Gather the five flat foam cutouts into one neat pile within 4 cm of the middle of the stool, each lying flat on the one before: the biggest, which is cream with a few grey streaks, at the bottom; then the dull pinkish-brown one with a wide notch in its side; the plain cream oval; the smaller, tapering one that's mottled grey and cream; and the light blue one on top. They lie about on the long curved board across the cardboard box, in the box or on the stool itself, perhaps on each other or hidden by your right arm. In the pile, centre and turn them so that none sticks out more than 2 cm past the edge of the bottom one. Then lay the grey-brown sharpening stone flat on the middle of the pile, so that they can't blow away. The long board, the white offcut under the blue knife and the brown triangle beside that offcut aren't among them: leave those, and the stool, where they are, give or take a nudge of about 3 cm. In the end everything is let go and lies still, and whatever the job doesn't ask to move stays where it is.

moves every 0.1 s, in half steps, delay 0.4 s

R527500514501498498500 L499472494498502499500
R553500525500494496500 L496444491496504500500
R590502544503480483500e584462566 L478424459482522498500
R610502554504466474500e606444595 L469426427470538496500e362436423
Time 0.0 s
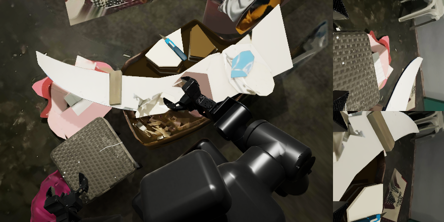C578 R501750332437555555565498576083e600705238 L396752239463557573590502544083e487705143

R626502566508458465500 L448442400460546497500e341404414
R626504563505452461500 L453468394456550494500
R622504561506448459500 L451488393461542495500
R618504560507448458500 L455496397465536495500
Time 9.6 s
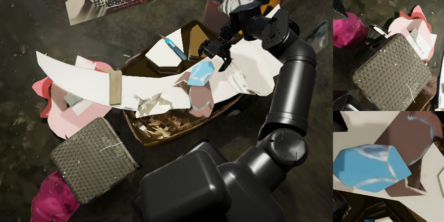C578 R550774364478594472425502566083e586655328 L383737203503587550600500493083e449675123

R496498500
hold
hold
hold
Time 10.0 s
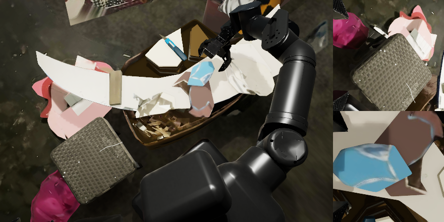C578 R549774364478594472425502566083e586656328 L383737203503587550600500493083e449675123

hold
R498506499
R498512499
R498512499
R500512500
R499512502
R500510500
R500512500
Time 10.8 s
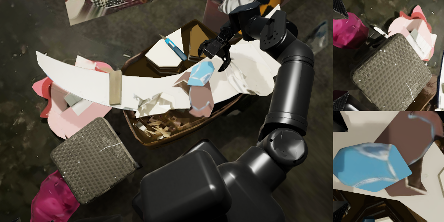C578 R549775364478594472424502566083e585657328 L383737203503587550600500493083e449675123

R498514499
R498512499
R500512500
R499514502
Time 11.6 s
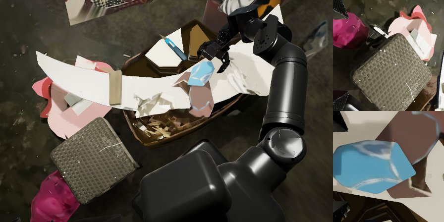C578 R549779364478594472425502566083e582661328 L383737203503587550600500493083e449675123

R493506493
R491504492
R494502491
R498500496
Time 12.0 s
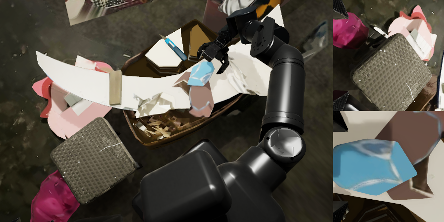C578 R549781363478594472424502565083e581663327 L383737203503587550600500493083e449675123

hold
hold
hold
hold
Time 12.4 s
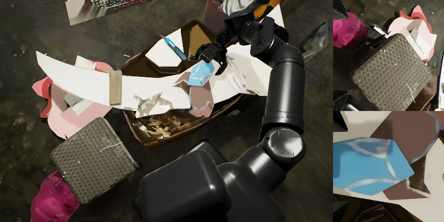C578 R547782362478593472424502565083e581662328 L383737203503587550600500493083e449675123

R503500499498500499480
R503500499498500499480
R500502500500500500482
R498502499500500500486
R498502499500500500486
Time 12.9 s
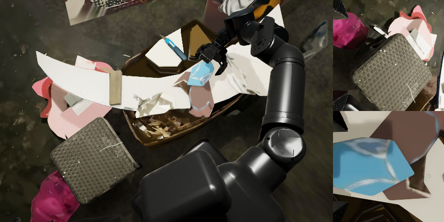C578 R547782362478593472425502566082e581662328 L383737203503587550600500493083e449675123

R498502499500500500486
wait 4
R497486498
R494472499
R469454493499502502490
R446446488500506500490
R410452478501510503490
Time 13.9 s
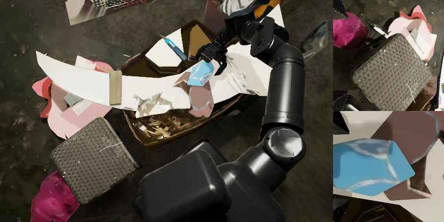C578 R547781362479594472425503566077e581661328 L383737203503587550600500493083e449675123

R393464472501512503490
R386480468499514502490
R385488469499516502490
R385492469502516501490
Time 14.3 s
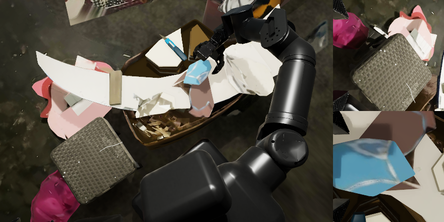C578 R541774361478594474427503569077e584653329 L383737203503587550600500493083e449675123

R388494472502516501490
R387498470502516501490
R387500473502518501490
R392510469500516500490
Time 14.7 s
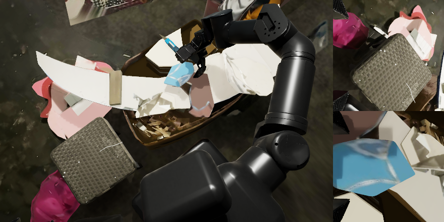C578 R519771356475594477436502577077e579648331 L383737203503587550600500493083e449675123

R393518472500516500490
R412538479500514500490
R429550485500510500490
R465554495501506498490
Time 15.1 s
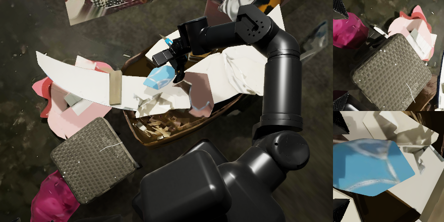C578 R497771351472594482447500585077e567649332 L383737203503587550600500493083e449675123

R484548500
R497528505
R499510502
R498498503
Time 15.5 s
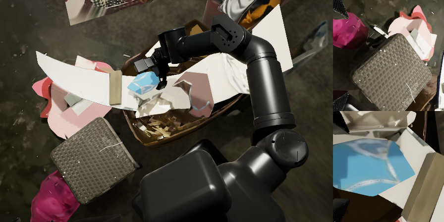C578 R480778346471594484454500589077e553655330 L383737203503587550600500493083e449675123

hold
hold
hold
hold
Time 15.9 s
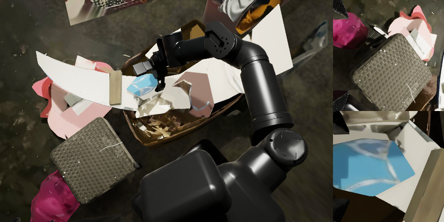C578 R479783347471594485455500589077e550660328 L383737203503587550600500493083e449675123

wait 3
R500506500
R500512500
R501514498
R502514497
R501516498
R500516496
R500500500
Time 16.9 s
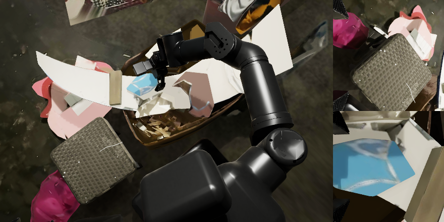C578 R479784347471594485455500589077e549661328 L383737203503587550600500493083e449675123

R500500500500500500490
hold
hold
hold
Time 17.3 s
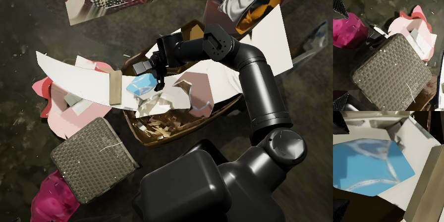C578 R478785348470594485455500589077e549662327 L383737203503587550600500493083e449675123

R501502498500500500514
R501502498500500500506
R501502498500500500505
hold
hold
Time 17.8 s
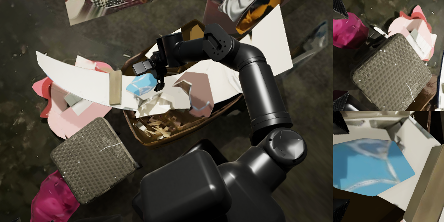C578 R478785348470594485455500589077e549662327 L383737203503587550600500493083e449675123

hold
hold
hold
hold
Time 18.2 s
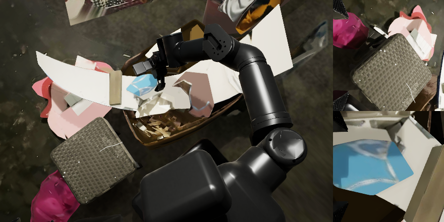C578 R478785348470594485455500589083e549662327 L383737203503587550600500493083e449675123

hold
R500470500
R500440500
R507402504503500502500
R518382497506500501500
R562404491506500501500
R594434480508500502500
R628474478511502502500
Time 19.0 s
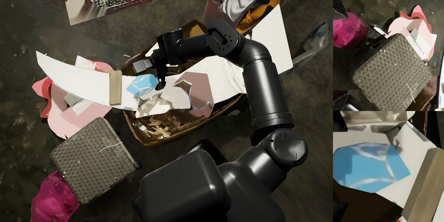C578 R479778348470594485455500589083e553656329 L383737203503587550600500493083e449675123

R625490471512500503500
R630498472515502502500
R627498472517504503500
R625500471521506504500
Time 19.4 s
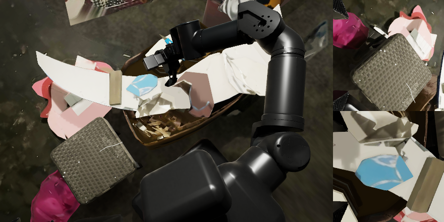C578 R494762347468594492456493590083e572643331 L383737203503587550600500493083e449675123

R623500472523506505500
R613500468523506505500
R604502468522508506500
R608504465526510507500
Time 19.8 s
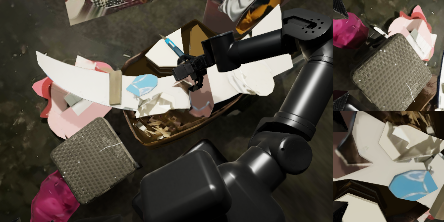C578 R520761344466594506458479588083e600642323 L383737203503587550600500493083e449675123

R625508464531512507500
R629508462536512506500
R633510462539514505500
R633516455539514505500
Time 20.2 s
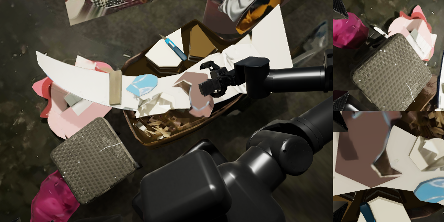C578 R543761341463589526463460584083e627651298 L383737203503587550600500493083e449675123

R640522455540514503500
R641524453540516503500
R640524452542516505500
R636524454543516503500
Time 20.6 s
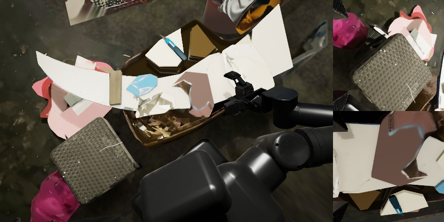C578 R567760336461574554473434570083e639650269 L383737203503587550600500493083e449675123

R635526456543516503500
R627528461540516503500
R622532465537516504500
R584544481525510501500
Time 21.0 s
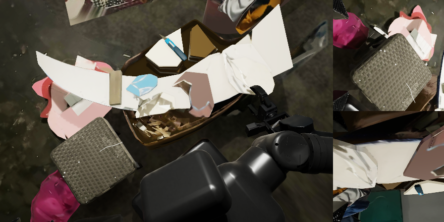C578 R594762329464550579482413547083e640652252 L383737203503587550600500493083e449675123

R553556497511506497500
R516536524
R498520538
R494506529
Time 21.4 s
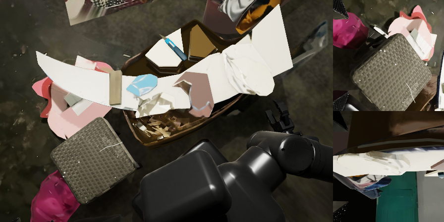C578 R617766321472524593490403522083e635666243 L383737203503587550600500493083e449675123

R499502513
R503502502
R503502502
R503502502
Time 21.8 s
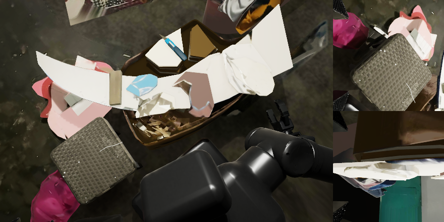C578 R620772325473521594490402519083e632675244 L383737203503587550600500493083e449675123

R503502502
R503502502
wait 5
R499500506500498500460
R497500512499498502460
R495500511499500502460
R494500510500500500471
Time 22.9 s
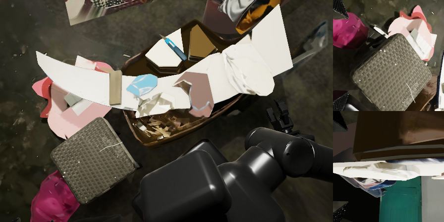C578 R621772326474521594489402519083e632675245 L383737203503587550600500493083e449675123

R493498512502500501488
R494498510502500501495
R495498511
R496498514
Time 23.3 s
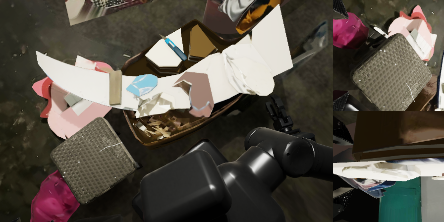C578 R621773328473521594489402519045e632676246 L383737203503587550600500493083e449675123

R497498512
R494498513
R494498513
R495498511
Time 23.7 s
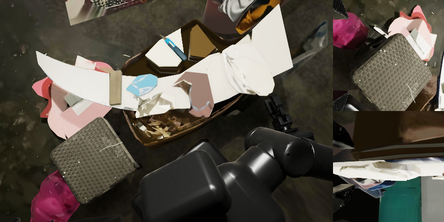C578 R620773329473521594489402519037e632676247 L383737203503587550600500493083e449675123

R493498512
R493498515
R495496511
R497498505
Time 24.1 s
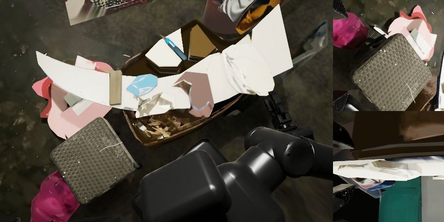C578 R619773332473521594489402519037e632676248 L383737203503587550600500493083e449675123

R496500502
R497498501
hold
hold
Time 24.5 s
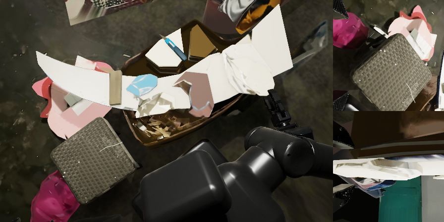C578 R619773334473521594489402519037e632677248 L383737203503587550600500493083e449675123

R498500499499500502463
R498500499499500502463
R497500501500498500472
R498500499500498500487
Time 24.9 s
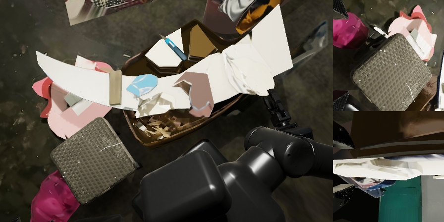C578 R619772334473521594489402519037e632677248 L383737203503587550600500493083e449675123

R498502499498500499487
R498502499498500499487
R497502498
R499504497
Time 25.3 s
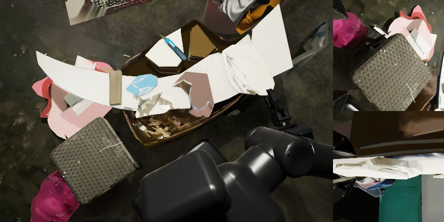C578 R619772334473520594490402518014e632677249 L383737203503587550600500493083e449675123

R499504497
R499504497
R499504497
R499504497
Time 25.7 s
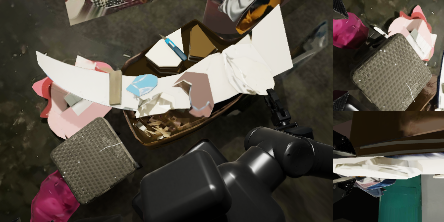C578 R619772334473520594489402518014e632677249 L383737203503587550600500493083e449675123

R499504497
R499504497
R499490497507500504490
R499478497515500507490
R502466497524500507490
R504460498526502507489
R535474526518514504491
R565484559511524502491
R578486576507528500491
R574488574506528501491
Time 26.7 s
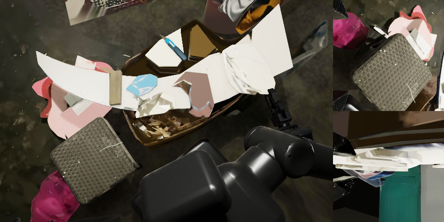C578 R619767334472509596493400507010e630679248 L383737203503587550600500493083e449675123

R567488567506524501491
R563488562504522500491
R553498551503520499491
R546504544503516499491
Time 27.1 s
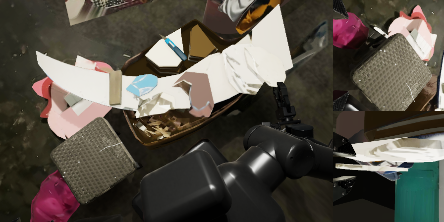C578 R631765344488503599495400503010e628683250 L383737203503587550600500493083e449675123

R527518526503510499491
R511526513
R501526503
R502518501500502500491
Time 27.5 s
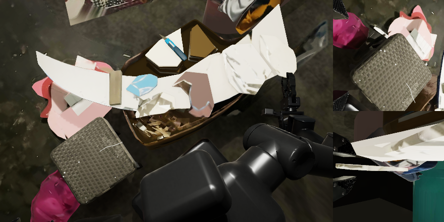C578 R642766354503503600496400503010e625688255 L383737203503587550600500493083e449675123

R502506501
hold
R500496500
R500496500
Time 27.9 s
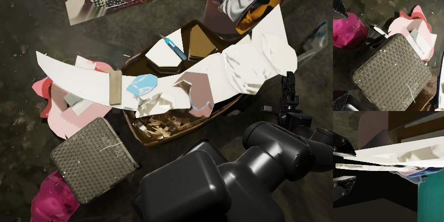C578 R645771357506503600496400503010e620693259 L383737203503587550600500493083e449675123

R500496500
R500496500
R500496500
hold
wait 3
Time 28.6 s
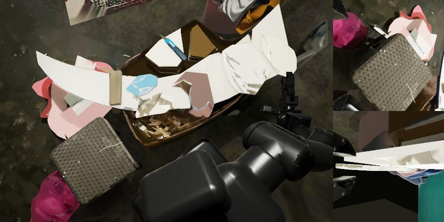C578 R645772357506503600496400503010e620694260 L383737203503587550600500493083e449675123

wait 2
R502500501500500500534
R502500501500500500534
R500500500500500500529
R499500502500498500513
hold
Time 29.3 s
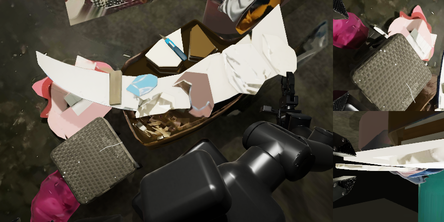C578 R645771357506502600496400503011e620694259 L383737203503587550600500493083e449675123

hold
hold
hold
hold
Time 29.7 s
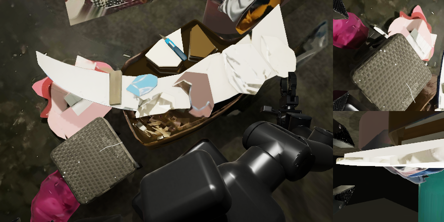C578 R645771357506502600496400502042e620694260 L383737203503587550600500493083e449675123

hold
hold
R499500483
R498502466
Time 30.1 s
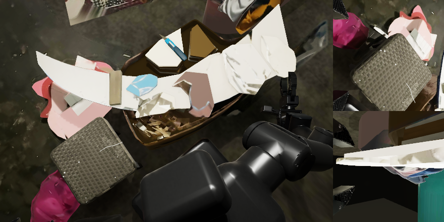C578 R645771357506502600496400502043e620694259 L383737203503587550600500493083e449675123

R497506451
R496504449
R469506439496492500500
R445508429491484499500
R418510424487476499500
R401510425482472498500
